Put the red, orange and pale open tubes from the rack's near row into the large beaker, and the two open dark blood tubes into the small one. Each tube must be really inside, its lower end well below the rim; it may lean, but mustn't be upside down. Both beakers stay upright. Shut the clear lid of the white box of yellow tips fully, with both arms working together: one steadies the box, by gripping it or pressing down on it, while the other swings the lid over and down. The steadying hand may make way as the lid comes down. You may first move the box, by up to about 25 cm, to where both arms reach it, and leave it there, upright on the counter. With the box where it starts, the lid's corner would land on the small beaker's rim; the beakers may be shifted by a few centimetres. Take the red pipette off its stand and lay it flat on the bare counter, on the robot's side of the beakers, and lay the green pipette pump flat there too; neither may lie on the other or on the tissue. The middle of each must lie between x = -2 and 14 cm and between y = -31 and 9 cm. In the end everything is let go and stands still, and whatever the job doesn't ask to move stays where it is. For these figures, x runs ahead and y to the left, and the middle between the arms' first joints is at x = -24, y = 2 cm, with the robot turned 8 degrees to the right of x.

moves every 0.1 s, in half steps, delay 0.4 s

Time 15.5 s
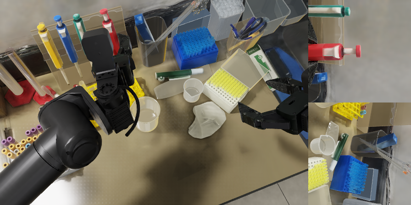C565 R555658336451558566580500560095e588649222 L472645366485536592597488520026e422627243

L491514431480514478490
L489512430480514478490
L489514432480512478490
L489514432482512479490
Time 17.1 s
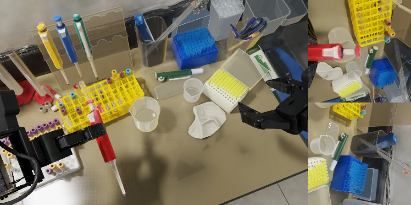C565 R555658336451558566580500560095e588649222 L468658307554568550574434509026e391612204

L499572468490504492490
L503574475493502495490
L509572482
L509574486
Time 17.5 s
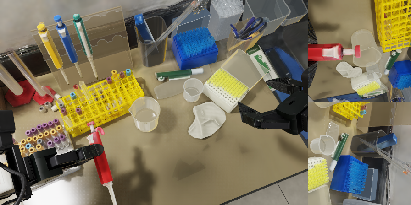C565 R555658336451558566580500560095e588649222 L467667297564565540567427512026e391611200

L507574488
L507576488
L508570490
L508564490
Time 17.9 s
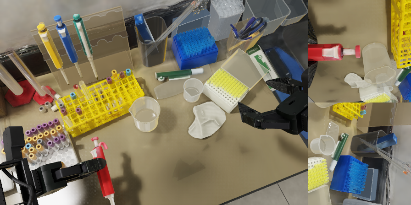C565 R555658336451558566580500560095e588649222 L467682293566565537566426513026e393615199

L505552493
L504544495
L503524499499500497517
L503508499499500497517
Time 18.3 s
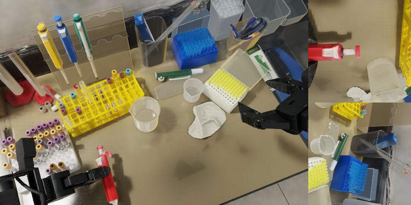C565 R555658336451558566580500560095e588649222 L468696291566565537566426513026e395620199

L503502499500500500514
L503500499500500500506
L493484495
L484468490
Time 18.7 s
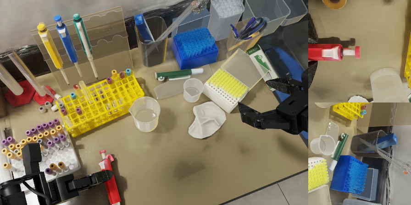C565 R555658336451558566580500560095e588649222 L468702290567565537565425514031e397623200

L474452488
L473444486
L473450488
L476456489
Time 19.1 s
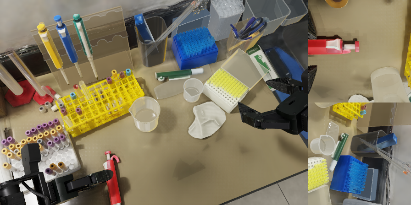C565 R555658336451558566580500560095e588649222 L468701290567565536565425514041e397622199

L487476495
L496490499
hold
hold
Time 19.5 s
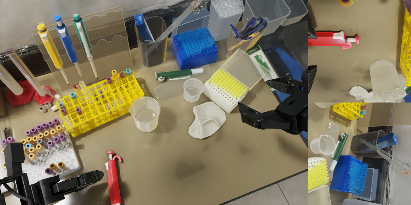C565 R555658336451558566580500560095e588649222 L463691287567565536565425514041e393615196

hold
hold
R495508507498498499500e504500508
R484526522496492499500e514500526
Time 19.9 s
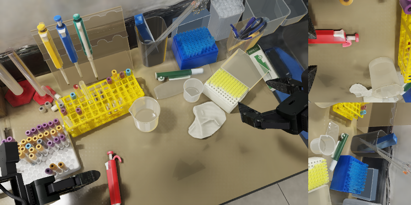C565 R555658336451558566580500560095e588649222 L462688287567565537565425514041e392613195

R472550543493486495500e528498553
R468572559488482491500e538494576
R475584568485482488500e545488593
R491588571487484484500e547480598
R511584570487488483500e545472593
R527574561487494483500e540470583
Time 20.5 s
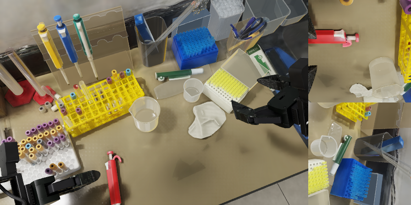C565 R551666341448561560576502565095e592649228 L462688287567565537565425514041e392613195

R535556551491498484500e531472567
R528532534496498488500e519480541
R513512516498498495500e508490520
R502500505
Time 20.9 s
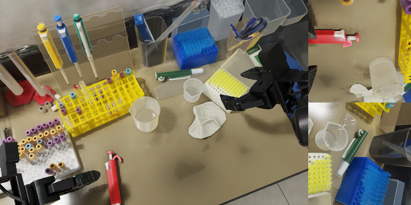C565 R549682352449571549570502571095e600646244 L462688287567565537565425514041e392613195

hold
hold
hold
hold
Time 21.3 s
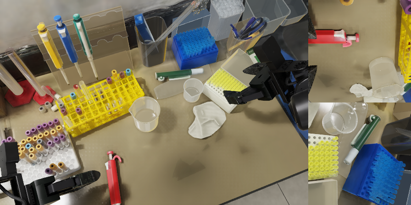C565 R554690359454576545569500572095e604642253 L462688287567565537565425514041e392613195

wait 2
R497518503
R493534506
R492546505
R491546507
R493538506
R494530504
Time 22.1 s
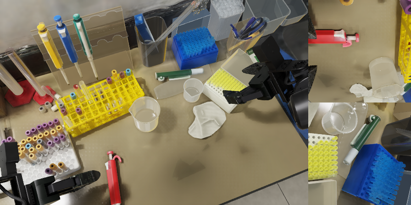C565 R554691360453577545569500572095e603642253 L462688287567565537565425514041e392613195

R494524504
R494524504
R496514505500500500475
R499506502500500500475
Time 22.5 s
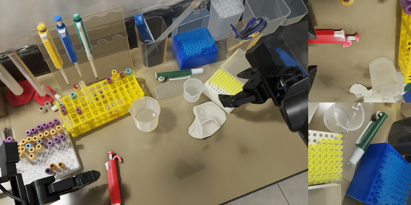C565 R553699361453577544569500572095e601644253 L462688287567565537565425514041e392613195

R499506497500500500478
R501510492498500499485
R501510492498500499485
R501510492498500499485
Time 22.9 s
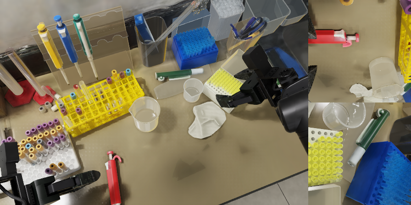C565 R552702363453576545569499573089e600644254 L462688287567565537565425514041e392613195

R502488490
R505464487
R510446489
R517434495
R511456498
R506480502
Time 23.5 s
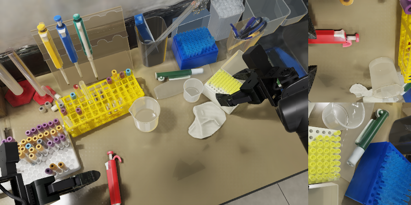C565 R552701361454577544569500573086e600644253 L462688287567565537565425514041e392613195

R501494503
R501494504
R501494504
R501494504
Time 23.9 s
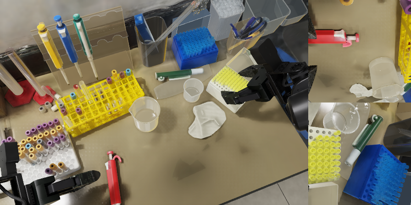C565 R554693359454577544569500573086e603642253 L462688287567565537565425514041e392613195

R501494503
R501496503
hold
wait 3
R517500483
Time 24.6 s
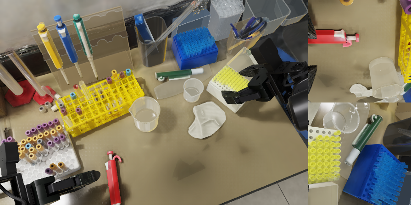C565 R554692360454577545569499573086e603642253 L462688287567565537565425514041e392613195

R536500466
R536504447498498499490
R528506436498494499490
R507506430498490499490
R493506427498488499490
R477506428500484500490
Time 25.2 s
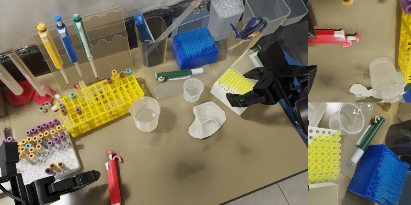C565 R558691356453576545568499573086e606642248 L462688287567565537565425514041e392613195

R475506429500484500490
R475508429498484499490
R474506431498484499490
R474506433498484499490
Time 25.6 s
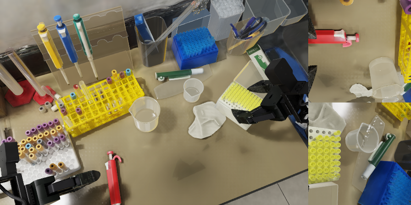C565 R558692343450576541563499578086e610640238 L462688287567565537565425514041e392613195

R472506432498484499490
R470506430498484499490
R471506428498484499490
R470506430498482499490
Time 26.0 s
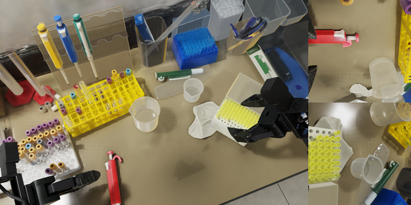C565 R553692330446576535553499585086e613637229 L462688287567565537565425514041e392613195

R470506430498482499490
R472514432500484500490 L516498502507504505500
R474522433499486502490 L533496504512508507500
R484540456497492501490 L558490504517512511494
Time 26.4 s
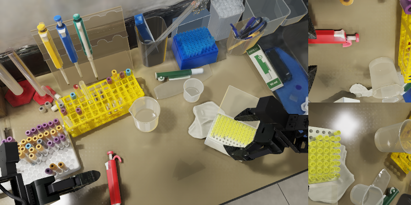C565 R548692319443577530545499589086e615634223 L462688287567565537565425514041e392613195

R493550478 L571488505521514512494
R500548494 L582484502523518513491
R499536497 L578488501523518513494
R497518501500500500514 L580484504523516513492
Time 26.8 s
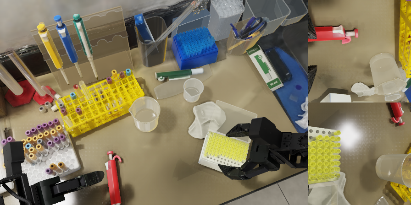C565 R542695305439576522533499594086e617630216 L465688288565566538569428507041e392614195

R503514497499502497510 L580486504523516513494
R504512495497502497508 L581484504523518513492
R504508495498500499504 L580484504523516513495
R514482492499500502500 L579484506525516513492
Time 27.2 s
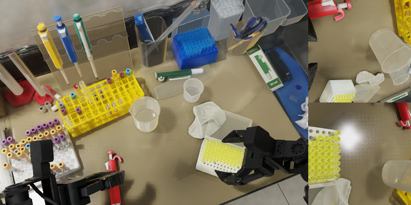C565 R541701304438576522532499595086e616631216 L479686289562566542576436488033e394618196

R525460490500500506500 L580484502525518513494
R537444492504502508500 L578484503523518513492
R546442491503502510500 L575484504521516512495
R533462491502502505500 L551490502514510507500
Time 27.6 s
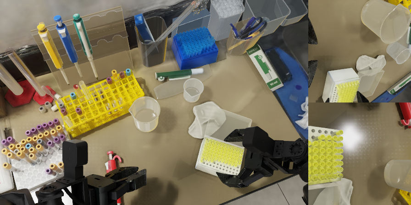C565 R541702304439576522532499595095e616630215 L493684290559566547580449470025e399625201

R541488509504502508483 L553488500514512507494
R550498520503500514483 L562490506520514514495
R570512530503502514470 L580482504523518513493
R567516533505502515477 L580484502523518513495
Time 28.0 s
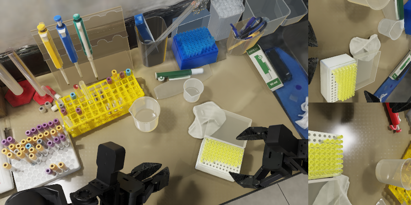C565 R548692302434572523532500595095e618626209 L507682291558564550581462455018e404631207

R563518536505504515469 L577486505525516513495
R563518538505504515478 L578486501522518515500
R556524540505502517466 L577496505520516514492
R551532542506502517475 L572504514521514512494
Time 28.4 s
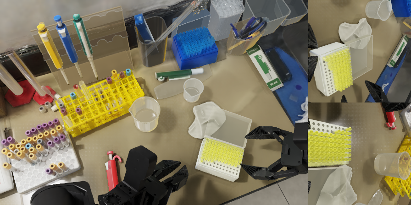C565 R557691306427564524531500595072e618626209 L518680293557562554579477443012e411635214

R528522529505502510483 L543510505510508508500
R507528522503502510478 L528524506503504503500
R498532518504500512482 L522532516503502503500
R498538518502500511487 L524536511
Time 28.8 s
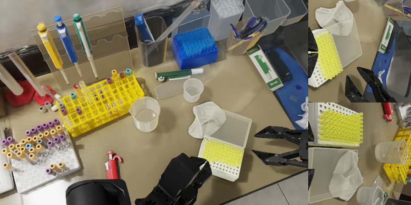C565 R569695313421554527532500595037e617630214 L533678294557558558573495432001e419639223

R496524516501500509495 L519522507
R496518511500500506489 L512520507
R495518507501500504490 L511520506
R494518504501500503495 L509520505
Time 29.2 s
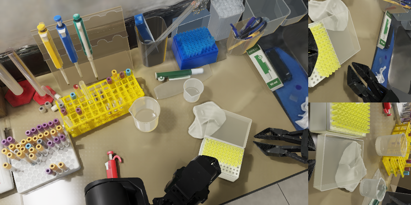C565 R571701317417548529532499595013e614635221 L539682296557558559572500430000e425641226

R494516504 L509516503
R495514502501500503500 L509514503
R495512502 L508512503
R495512502 L508512503
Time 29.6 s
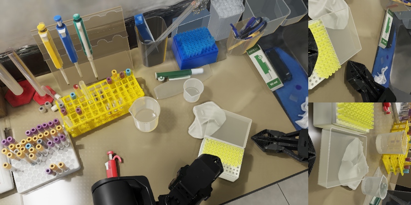C565 R571704319415544529533500595000e612638226 L541686298557558559571501430000e427641227

R495512502499500502500 L508512503
R496510501 L506510502
R496506499 L504506499
L504502499
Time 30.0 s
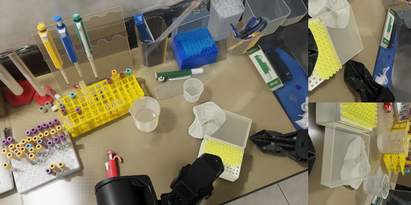C565 R571707319415543530533499594000e610639228 L542688299557558559571501430000e428642228

R498502499 L503502499
R498502499
R496502499
R499502497
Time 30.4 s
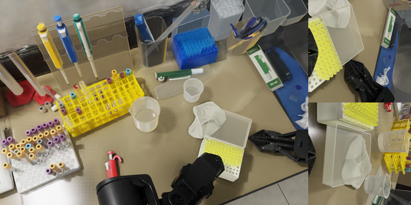C565 R571708320415543530533499594000e610640229 L543690300557558559571500430000e429642228

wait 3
L502506501
L502512501
L501516498
L501516498
L499516497
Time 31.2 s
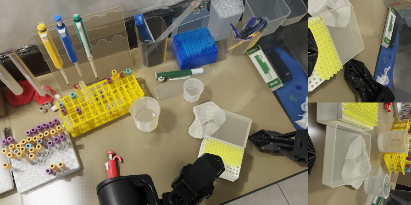C565 R570708320415543530533499594000e610640229 L543690299557558558571500430000e429642228

L497520497
L500500500500500500500
L500500500
L498500499
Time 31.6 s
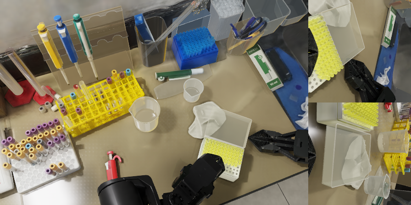C565 R570708320415543530533499594000e610640229 L543691300558557559571500430000e430643228

hold
hold
R483500505 L498504499
R469500510 L498508499
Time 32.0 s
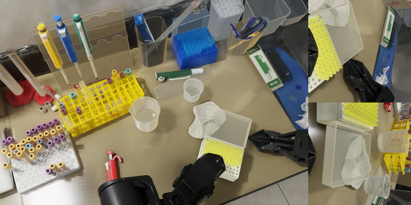C565 R570708320415543530533499594000e610640229 L544691300558556559571500430000e430643228

R462496516 L498506499
R465490519 L498506499
R473476522 L498506499
R477464523 L498506499
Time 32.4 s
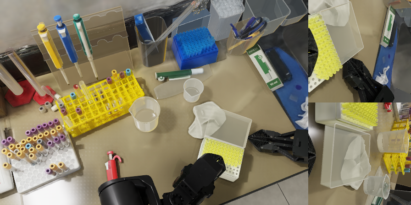C565 R569708320415542530533500594000e609640229 L544691300558556559571500430000e430643228

R484444520 L498506499
R490434516503500497500 L499506497
R493426502501500492500 L499506497
R492424486499500491500 L499504497
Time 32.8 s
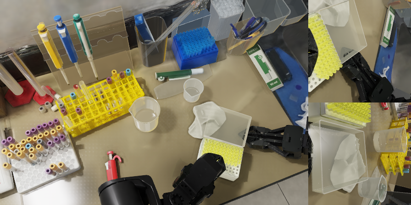C565 R562706323415543529533501595000e609640228 L544691300558556559571500430000e430643228

R491434471500498489500 L499504497
R490446462500500489500 L499504497
R488462457499500491500 L499504497
R486472457499500491500 L498504499
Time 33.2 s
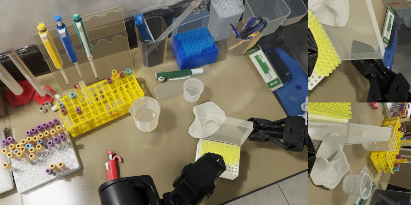C565 R560695324416546529533501594000e612637224 L544691301558556559571500430000e430643228

R489484466498500493500 L498504499
R490488475499500496500 L498504499
R492496480499500496500 L484484486
R490496481500500494500 L469464474
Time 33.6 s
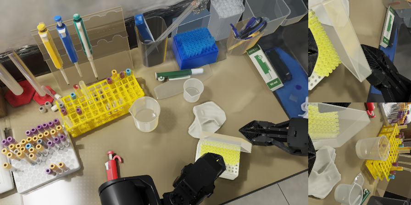C565 R557686317419552528533500594000e615632215 L544691301558556559571500430000e430643228

R490498481500500494500 L458450470
R486500480499500496500 L458440474504500495500
R482508472498500493500 L457442472504500495514
R478514466499500491500 L455444471503500497510
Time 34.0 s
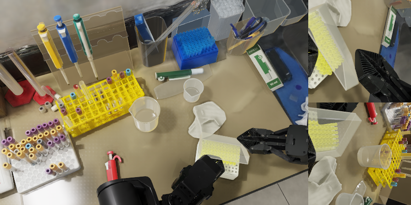C565 R555685311421555527532501595000e616629210 L542691298557558558571500430000e428642227

R476520468497500490500 L457442472505500498523
R478522473496500492500 L457444473504498499517
R482520480 L461448473503498499524
R486520486499500496500 L464448476503500497517
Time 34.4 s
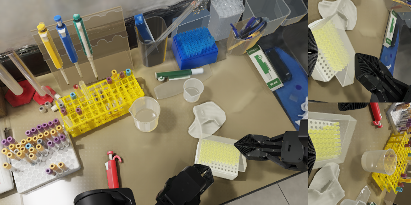C565 R552686307424560526533500595000e616627207 L533684290558558558571499429004e418638221

R493518495 L466452477503500497522
R499522496 L466454477505500498515
R504522495 L469454480505500498519
R508520495 L471456481503500499513
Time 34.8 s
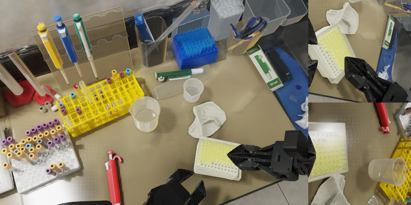C565 R548691302427563525532500595000e615626204 L524676284557558558571500430028e409633216

R511498493 L476458483503500497513
R511478493 L476460485505500498508
R504460499498500499525 L481468487503500497505
R493450512502500501525 L488472491
